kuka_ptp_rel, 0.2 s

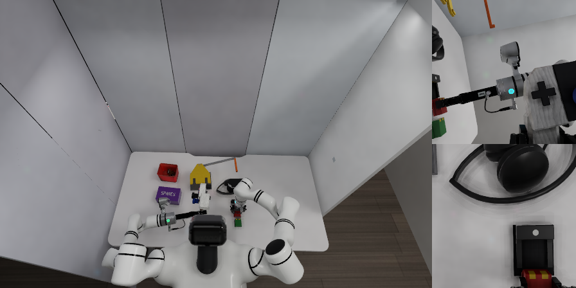R joints 48 100 -129 -71 -125 -80 229, 320 -162 37, -2 0 -100, 1 -100 0, 34. L joints -6 -109 102 54 53 85 -133, 253 21 218, 14 -99 5, -23 2 97, 37. Camera -121 -16 1337, 57 -2 -82, -1 -100 1

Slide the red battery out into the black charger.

R: PTP_REL {A1 0.45, A2 0.59, A3 0.05, A4 1.82, A5 -0.01, A6 0.71, A7 -0.91}
R: GRIP(31.2)
L: GRIP(0.0)
